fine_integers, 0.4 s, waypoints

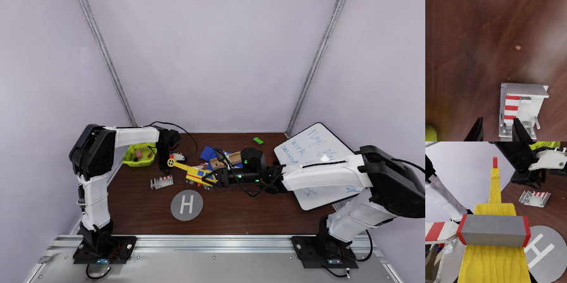R 171 24 196, 11 96 -26, 65 -27 -71, 44. L 328 249 52, 1 11 -99, -93 -36 -5, 29. Camera -171 0 651, 78 1 -63, 0 -100 -1
17089,2408,19555,-17870,-5827,-5999,4388,32842,24943,5239,-25123,17268,810,2915

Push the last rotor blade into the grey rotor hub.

17127,2405,19507,-17894,-5791,-6047,0,31241,25340,4439,-24999,17578,1878,2970
